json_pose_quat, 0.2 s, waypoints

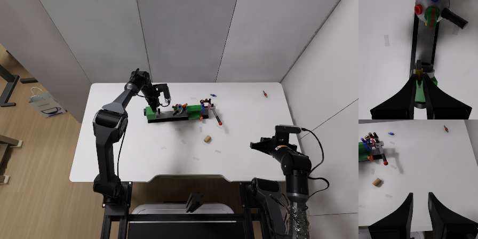R 170 -316 255, 64 -1 -77, -5 -100 -2, 22. L 417 145 127, 2 -20 -98, -98 -21 2, 10. Camera -126 32 1012, 46 0 -89, 0 -100 0
{"right": {"position": [0.170, -0.316, 0.255], "rotation": [0.003, -0.941, 0.025, -0.338], "gripper": 0.022}, "left": {"position": [0.417, 0.145, 0.127], "rotation": [0.072, 0.774, -0.624, 0.072], "gripper": 0.010}}

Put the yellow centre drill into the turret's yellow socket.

{"left": {"position": [0.412, 0.106, 0.104], "rotation": [0.081, 0.730, -0.675, 0.074], "gripper": 0.000}}
